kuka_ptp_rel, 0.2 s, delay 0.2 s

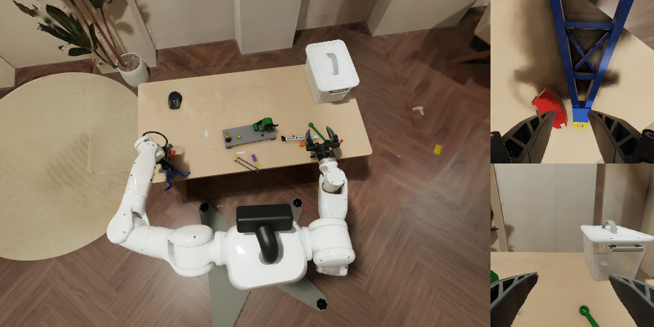R joints -104 -76 103 -107 16 11 13, 502 -304 179, 99 8 -11, 8 -100 0, 85. L joints 63 -30 -58 -83 49 -39 -66, 453 430 61, 24 9 -97, -60 79 -8, 36. Camera -32 48 1280, 33 -1 -94, -5 -100 0

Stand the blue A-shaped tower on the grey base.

L: PTP_REL {A1 -0.25, A2 0.03, A3 0.43, A4 0.47, A5 1.24, A6 -1.00, A7 0.27}
L: GRIP(35.8)
